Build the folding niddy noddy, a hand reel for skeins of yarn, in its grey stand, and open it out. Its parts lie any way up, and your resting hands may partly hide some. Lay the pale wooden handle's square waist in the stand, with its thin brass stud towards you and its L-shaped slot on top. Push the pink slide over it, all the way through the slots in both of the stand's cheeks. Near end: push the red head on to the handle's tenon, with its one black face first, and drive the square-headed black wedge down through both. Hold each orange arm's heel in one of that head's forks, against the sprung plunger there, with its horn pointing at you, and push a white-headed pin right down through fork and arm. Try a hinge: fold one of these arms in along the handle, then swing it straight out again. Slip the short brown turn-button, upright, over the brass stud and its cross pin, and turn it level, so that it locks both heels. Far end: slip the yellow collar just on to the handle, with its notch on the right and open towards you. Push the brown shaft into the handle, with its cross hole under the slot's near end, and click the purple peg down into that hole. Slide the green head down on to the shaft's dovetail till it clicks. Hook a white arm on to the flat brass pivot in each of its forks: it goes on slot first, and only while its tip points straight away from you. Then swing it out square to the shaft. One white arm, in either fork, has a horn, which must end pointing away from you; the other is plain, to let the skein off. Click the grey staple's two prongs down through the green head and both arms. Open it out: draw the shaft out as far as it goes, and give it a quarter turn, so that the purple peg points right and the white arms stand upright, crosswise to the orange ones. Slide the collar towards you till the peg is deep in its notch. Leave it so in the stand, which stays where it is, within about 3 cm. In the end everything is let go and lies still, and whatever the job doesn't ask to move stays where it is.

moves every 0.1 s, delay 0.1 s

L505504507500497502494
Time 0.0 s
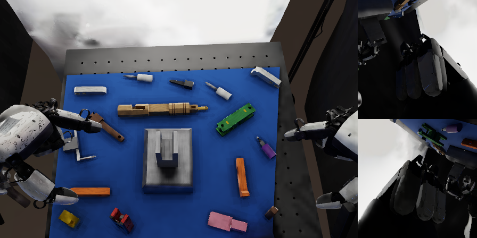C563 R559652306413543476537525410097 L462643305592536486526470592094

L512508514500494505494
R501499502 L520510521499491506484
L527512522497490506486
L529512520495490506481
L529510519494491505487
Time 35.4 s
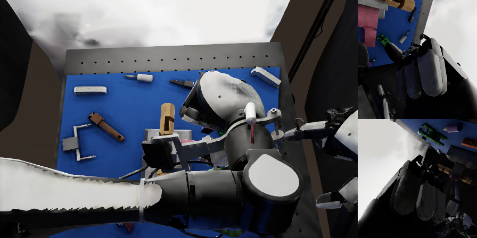C563 R559652307413543477536525410097 L513638311516599501507498600028

L500513500
L502511500
L502507500500501500472
L501503499500500500472
L501500500500500499485
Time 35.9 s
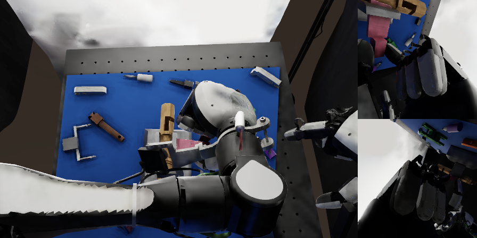C563 R559652307413543477536525410097 L513644311517598499509499600016

L501500500500500499490
L501500500500500500490
L502500500500501500490
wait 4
L500499501499499499490
L499497501499497498490
L499497502499496498490
L498499501498496499490
L498499501498497499490
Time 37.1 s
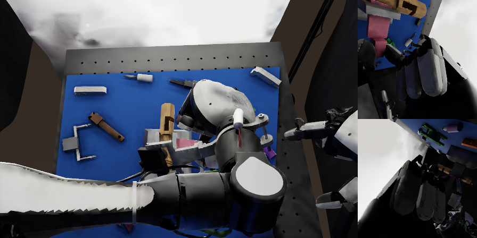C563 R559652307413543477536525410097 L513643311519598499506500600014

L497499501499496499490
L495499501499497500490
L492499502
L490500501
L487501501
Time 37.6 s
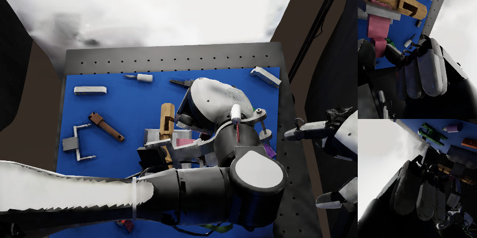C563 R559652307413543477536525410097 L513643311521598498504501600014

L488501501
L490500502
L490500502500498502490
L490500502500497502490
L490500502500497502490
L490500502500497502490
L491500502500497502490
L492500502500498502490
L492500501
L493500501
L493500501
L494500501
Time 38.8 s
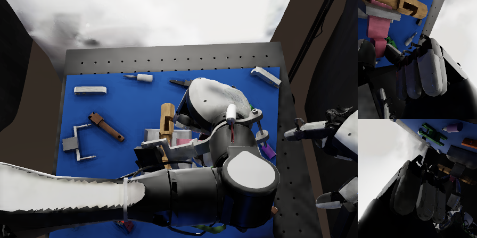C563 R559652307413543477536525410097 L512643311523597497506502600014

L495500501
L495500501
L495500501
L497500501
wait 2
L502499500
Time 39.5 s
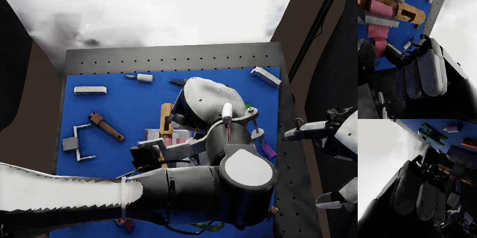C563 R559652307413543477536525410097 L510643312522598497504502600014

L503499500
L503499500
L503499500
L503499500
L503499500
L502500499
hold
L498499500500499499490
L494498502500498497490
L489499501500499498490
L485501501
L482500502
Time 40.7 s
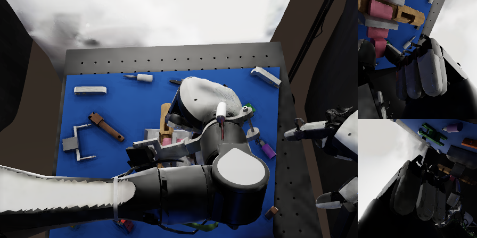C563 R559652307413543477536525410097 L509643311525597497504502600014

L479499503500498502490
L480500503500496503490
L481500503500495504490
L482500503500495504490
L482500503500495504490
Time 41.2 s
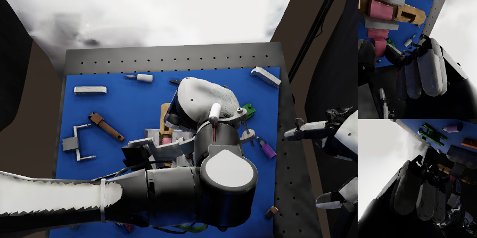C563 R559652307413543477536525410097 L509643311527596496508502600014

L481500503500495504490
L482500503500495504490
L482500503500495504490
L482500503500495504490
L482500504500494504490
L482500503500494504490
L482500503500495504490
L482500503500495504490
L482500503500495504490
L485499504500494504490
L488498504499494504490
L491498504499493505490
L495498503500495504490
L497499503500496503490
L498499503500497503490
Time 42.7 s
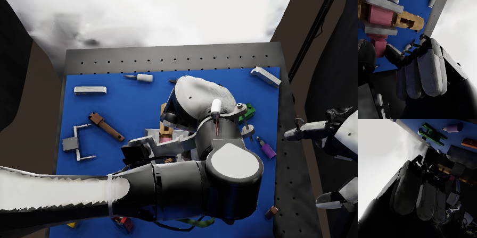C563 R559652307413543477536525410097 L508643312523597495503504600014

L498501501499497502490
L499502499
L499500500
L499496502
L496498502
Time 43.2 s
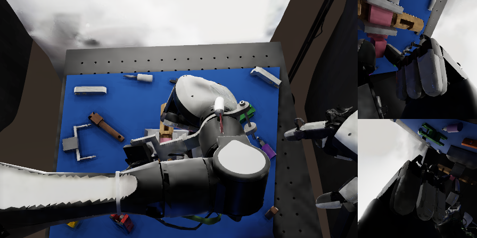C563 R559652307413543477536525410097 L508643312522597495500505600014

L492501502501500501490
L492501502
L494500502
L494499503
L494499503
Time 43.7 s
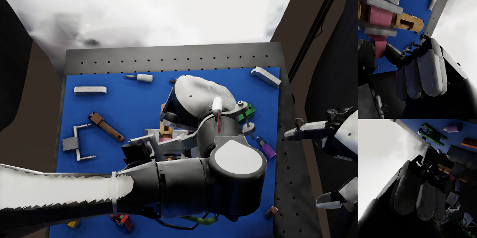C563 R559652307413543477536525410097 L507643312522597495501505600014

L495499503
L495499503
L496499502
L497499502
L498499502
L499499502
hold
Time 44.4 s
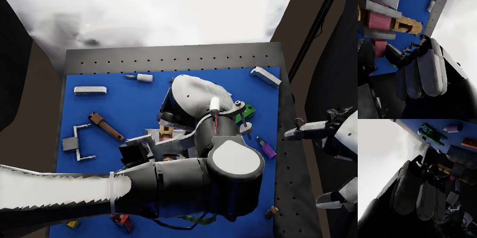C563 R559652307413543477536525410097 L506643312521598495500505600014

hold
L499500501500500501490
L499500500499500502490
L498499501
L498497501500499502490
L497499499
L496502498500499503490
L496500497
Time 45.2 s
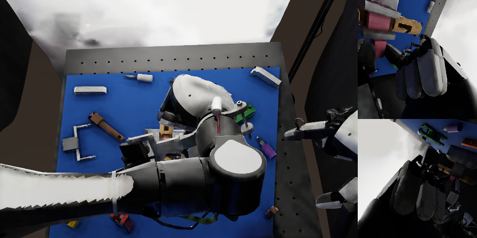C563 R559652307413543477536525410097 L506643312519598495501505600014

L496498497500498501490
L498497499
L499497500499500501490
L496500499
L493502499
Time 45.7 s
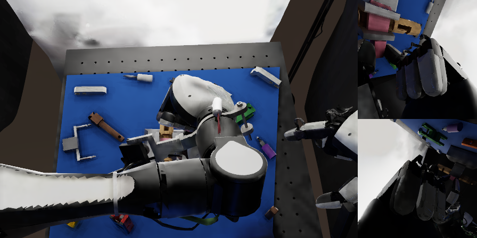C563 R559652307413543477536525410097 L505643312518598495500505600014

L493502499
L494501500
L494500500
L494499500
L494499500
L494500500
L494500500
L494500500
L494500500
L494500500
L494500500
L494500500
L494500500
L498499500499498501490
L501498500
L500498500500498501519
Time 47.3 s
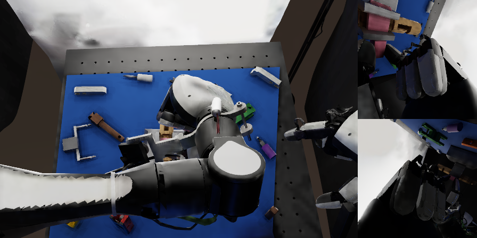C563 R559652307413543477536525410097 L505643312518598494501505600014

L500500499500498500519
L499500499499498500514
L500501497499499500508
L500502496498499500505
L500501495
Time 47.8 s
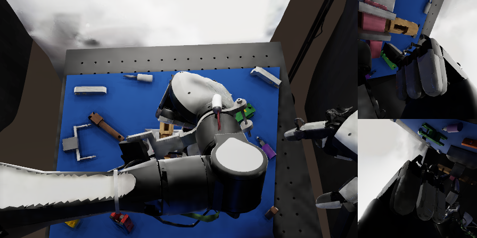C563 R559652307413543477536525410097 L505642313518598496499504600022

L502501496
L503503495
L504504496
L503503496
L503503497
L503503497
L502502497
L502502497
L502502498
L502502498
L502502498
L502502498
L502502498
L501501499
hold
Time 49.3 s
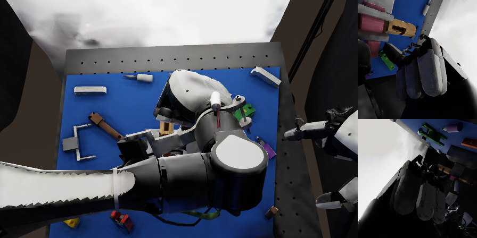C563 R559652307413543477536525410097 L504641313518598496498504600023

hold
hold
L499487500
L498475501
L499468503502500500500
L499467506504500500500
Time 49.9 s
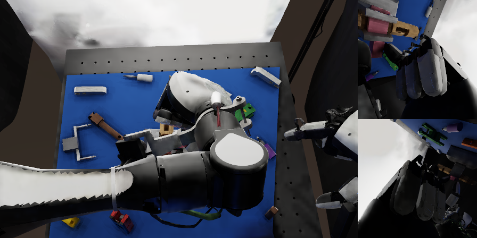C563 R559652307413543477536525410097 L503639311516598492498508600023

L500480506505506497506
L497493505506511496506
L489502502509519494507
L482508498511526493507
L482506489510532491508
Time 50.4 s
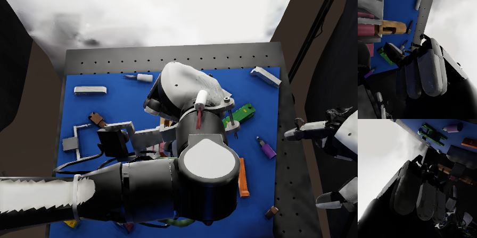C563 R559652307413543477536525410097 L500635312517598498516499599025

L482502481509534491507
L487496476507534490509
L490494473504534491508
L491493478501533492509
L490494483499531494507
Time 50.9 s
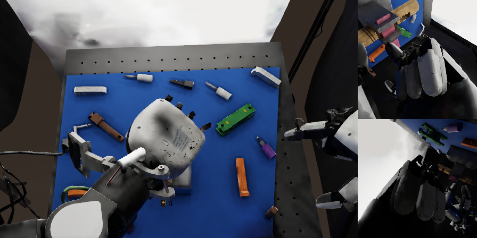C563 R559652307413543477536525410097 L495638302529595493565485575031

L488494490497531495508
L485495495496531496507
L484496497495533497509
L479500496495536501508
L477505489494539504508
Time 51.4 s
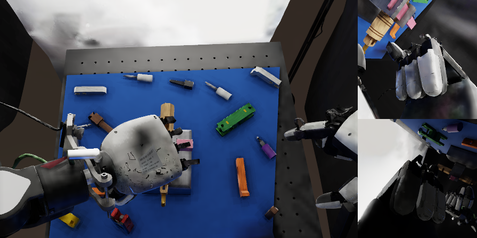C563 R559652307413543477536525410097 L491638296527592472591484537036

L477507484494542506506
L477512477495543508505
L479515471494543509505
L483516471495538508500
L487515475496531507500
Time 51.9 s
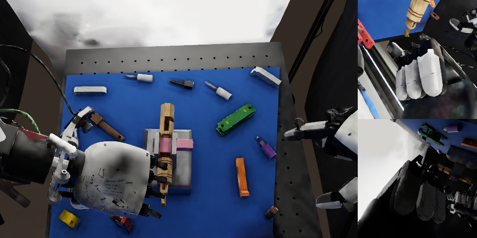C563 R559652307413543477536525410097 L480644286494589456597496478039

L493513482497522505500
L496512487498517504500
L499506494500509502500
L501502498500504501500
hold
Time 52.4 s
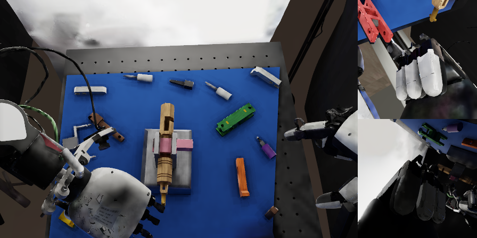C563 R559652307413543477536525410097 L477650279477587456588500453040

L501498500
L501498500
L501498500
hold
hold
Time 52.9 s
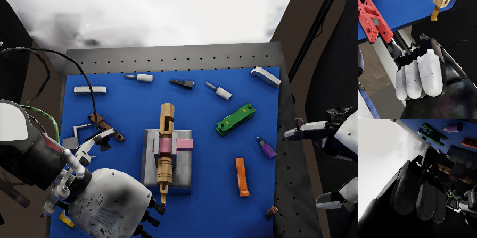C563 R559652307413543477536525410097 L477650279476586456588500452040

hold
hold
hold
L503507504
L505514508
L506517509
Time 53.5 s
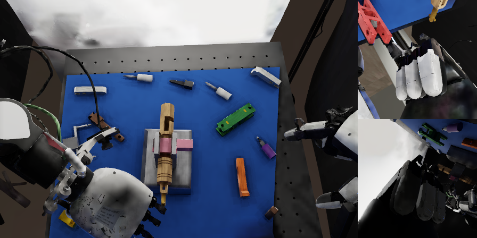C563 R559652307413543477536525410097 L477651280476587457587500451040

L504516507
L504513506
L504510505
L503506504500500500460
L501503502500500500460
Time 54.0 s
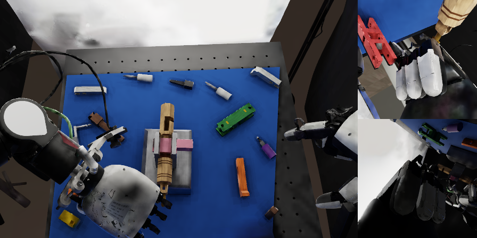C563 R559652307413543477536525410097 L479657283475587457587501451035

L500501500500499500473
L500501500500499500479
L499501500500499500479
L499501501500500500479
L498489500
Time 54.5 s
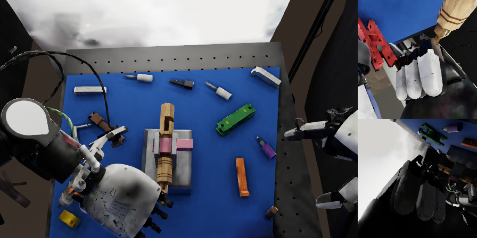C563 R559652307413543477536525410097 L479657283476587457587500451025

L498476499
L500472500
L500473501
L499485501
L500493500
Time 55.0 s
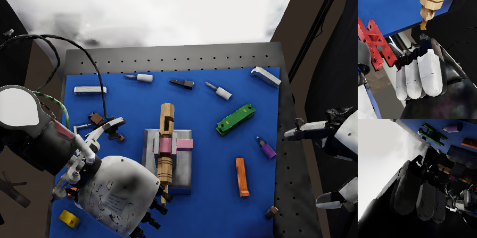C563 R559652307413543477536525410097 L479648283475587457587500451025

hold
hold
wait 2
L500501499505504500490
L500502499511508498490
L502502497518514496490
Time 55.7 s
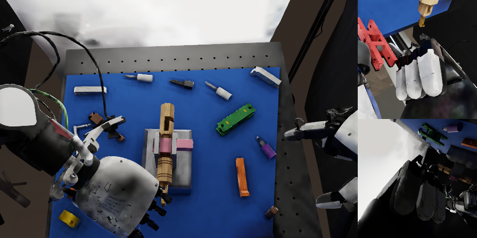C563 R559652307413543477536525410097 L479648283474589462585503448025

L502502495523518495490
L503502492525520494490
L505502491526521493490
L505504492526521494490
L504505491525521494490
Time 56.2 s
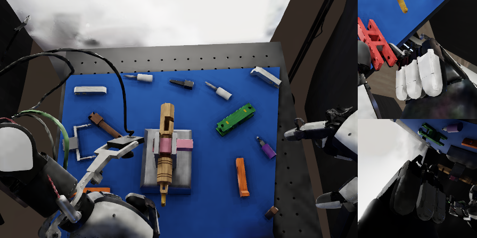C563 R559652307413543477536525410097 L482649282480597512564523426025

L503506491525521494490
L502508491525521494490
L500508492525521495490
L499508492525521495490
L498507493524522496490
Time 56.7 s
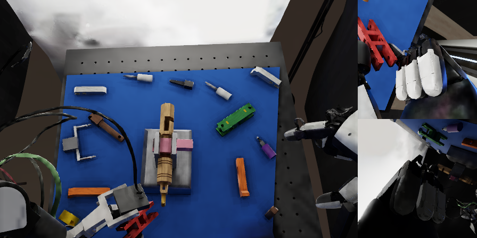C563 R559652307413543477536525410097 L485652279506580559536554424025

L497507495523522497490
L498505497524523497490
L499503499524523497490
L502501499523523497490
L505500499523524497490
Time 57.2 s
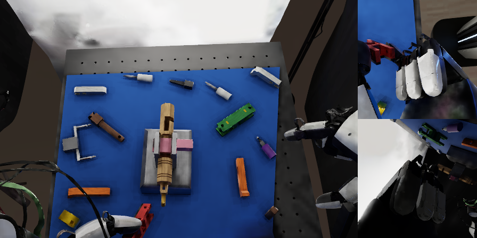C563 R559652307413543477536525410097 L486653276543548577510582444025

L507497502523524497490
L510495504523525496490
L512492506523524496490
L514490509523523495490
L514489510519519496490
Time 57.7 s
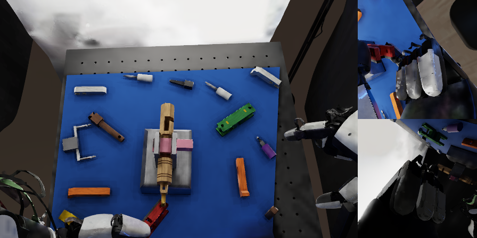C563 R559652307413543477536525410097 L490651276577516562496598480025

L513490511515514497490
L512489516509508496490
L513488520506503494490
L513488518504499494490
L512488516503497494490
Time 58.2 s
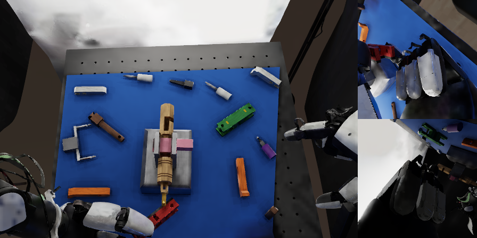C563 R559652307413543477536525410097 L490651278589509544492600496025

L511488513503496494490
L511488513504496494490
L510488513504496494490
L510487513504496494490
L509488512503496495490
L509489511503497495490
L508490510503497496490
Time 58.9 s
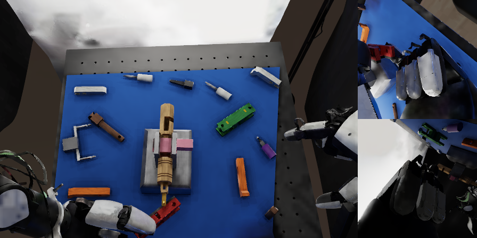C563 R559652307413543477536525410097 L491651278589509544492600496025

L506491509503497496490
L504492508503498497490
L503494507502498497490
L502495505
L501497505
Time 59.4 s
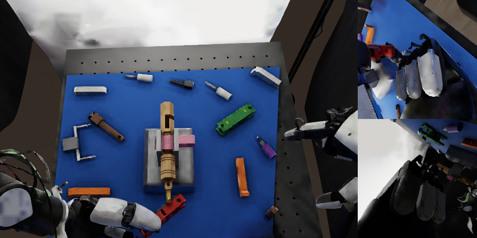C563 R559652307413543477536525410097 L493649279589506545495600496025

L500498504
L500498504
L500498503
L500499503
L500499503
L500499503
L500500502
hold
L501499502
L501500502
hold
L500499502
L500499502
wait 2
L500503501
L500505501
